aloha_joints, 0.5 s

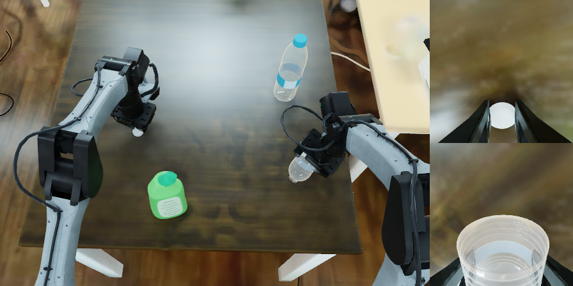R joints 7 113 76 -42 -10 45, 392 -230 34, 16 20 -97, -58 -77 -25, 55. L joints -11 149 134 -74 0 7, 491 217 14, 1 0 -100, -30 -95 0, 27. Camera 2 1 883, 45 1 -89, 3 -100 1
[-0.188, 2.596, 2.332, -1.299, 0.000, 0.125, 0.28, 0.123, 1.970, 1.326, -0.741, -0.176, 0.792, 0.56]

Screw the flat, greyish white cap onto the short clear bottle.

[-0.334, 2.316, 2.237, -1.336, 0.165, -0.703, 0.22, 0.234, 2.183, 1.628, -0.879, -0.858, 1.372, 0.49]
